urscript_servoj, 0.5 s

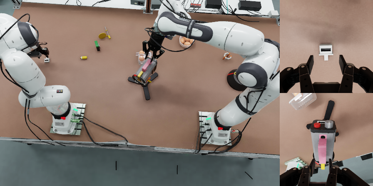R joints 33 7 17 -106 27 106 70, 286 -19 329, -42 24 -88, -49 -87 -1, 36. L joints 11 14 20 -141 -13 154 -148, 414 782 66, 2 1 -100, -15 99 0, 60. Camera -302 10 1276, 36 1 -93, 6 -100 1
servoj([0.5717, 0.1268, 0.2898, -1.8458, 0.4729, 1.8459, 1.2197]) # right
rq_move(150) # right
servoj([0.1928, 0.2382, 0.3472, -2.4577, -0.2194, 2.6934, -2.5902]) # left
rq_move(83) # left

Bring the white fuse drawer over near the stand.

servoj([0.2172, 0.3181, 0.3078, -2.4451, -0.2887, 2.7523, -2.5400]) # left
